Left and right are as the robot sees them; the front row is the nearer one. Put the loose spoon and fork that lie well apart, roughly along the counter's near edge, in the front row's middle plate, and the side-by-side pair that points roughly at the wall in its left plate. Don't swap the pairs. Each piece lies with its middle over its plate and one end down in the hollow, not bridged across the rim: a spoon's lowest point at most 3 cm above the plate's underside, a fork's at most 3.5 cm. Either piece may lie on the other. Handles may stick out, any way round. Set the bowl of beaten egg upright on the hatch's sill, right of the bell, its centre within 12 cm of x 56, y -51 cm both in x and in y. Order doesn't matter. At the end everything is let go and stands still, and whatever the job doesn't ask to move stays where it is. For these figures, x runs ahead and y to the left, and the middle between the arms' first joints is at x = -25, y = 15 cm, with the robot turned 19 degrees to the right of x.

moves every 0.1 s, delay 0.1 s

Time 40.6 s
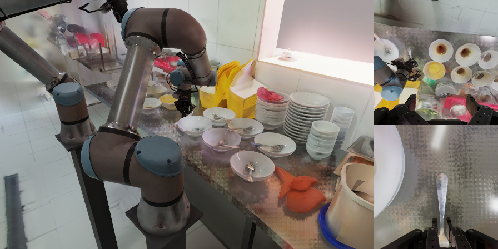C528 R497650549500600500418500558014 L435536557534588533428502570088

R500480501500500500490
R501462498499501500490
R501443496499502501490
R502436481498507503490
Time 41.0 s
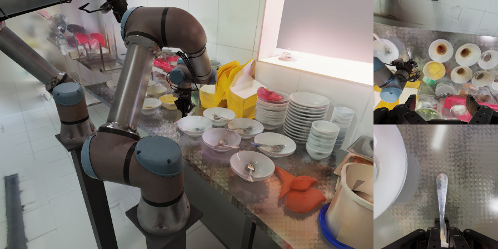C528 R497647549500600500418500558010 L435536557534588533428502570088

R503435466496512505490
R504439451495517508490
R505445440493520510490
R504459451494516508490
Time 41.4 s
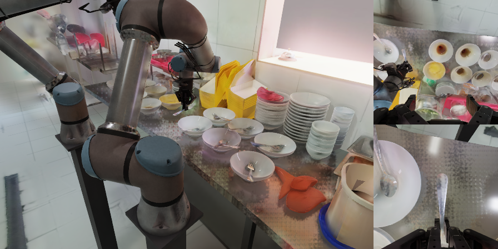C528 R498632542496600497423499564010 L435536557534588533428502570088

R503472466496512506490
R501483480498507503490
R500491490499504501490
R500494495
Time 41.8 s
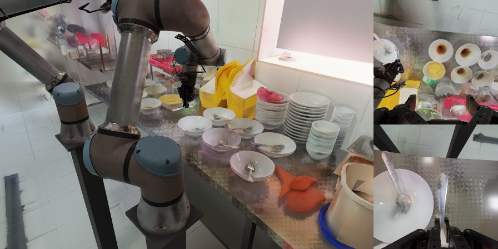C528 R499625533490599494431497572010 L435536557534588533428502570088

R500496498
R500497499
hold
hold
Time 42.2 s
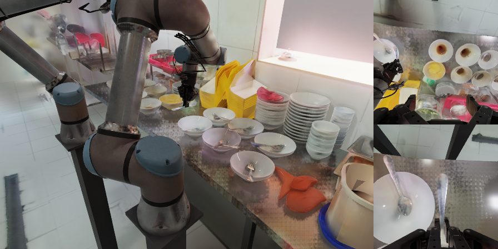C528 R499624532489599494432497574010 L435536557534588533428502570088

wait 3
R504511484498507504490
R509530448492524513490
R509546413486542521490
R506547405484546523490
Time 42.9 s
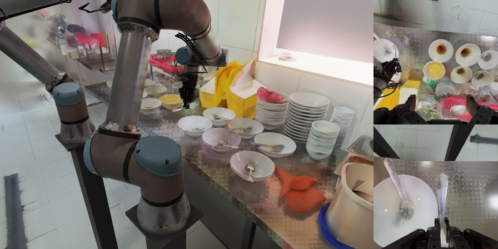C528 R500627527485599492438497578010 L435536557534588533428502570088

R502536424487537518490
R499522450491525512490
R499511473495514507490
R499505487497507503490
